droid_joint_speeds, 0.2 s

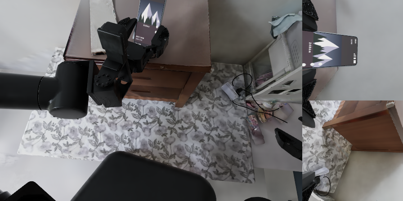R joints 49 -30 -87 -147 -49 63 55, 265 -432 433, 73 33 -60, 42 -91 2, 82. L joints 61 134 59 -137 99 -21 63, 520 14 573, 94 -33 -10, -33 -94 5, 73. Camera 163 -2 931, 31 1 -95, 3 -100 0

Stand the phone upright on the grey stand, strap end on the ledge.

[0.00, 0.00, 0.00, 0.00, 0.00, 0.00, 0.00, 0.00, 0.01, 0.00, -0.01, -0.01, -0.01, 0.00, 0.01, 0.39]
